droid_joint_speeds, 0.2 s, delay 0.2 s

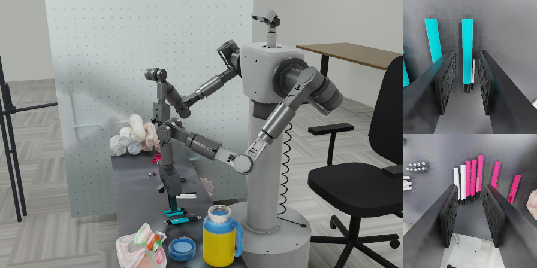R joints 146 -79 -106 -92 41 132 33, 458 -248 125, 9 17 -98, 1 -99 -17, 23. L joints -130 -90 132 -77 -30 111 -44, 548 263 26, -8 1 -100, -1 -100 0, 20. Camera 943 1677 866, -32 -88 -34, -94 34 0

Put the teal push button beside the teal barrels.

[0.00, 0.00, 0.00, 0.00, 0.00, 0.00, 0.00, 0.77, -0.01, 0.01, -0.01, -0.01, 0.00, 0.00, 0.01, 0.67]
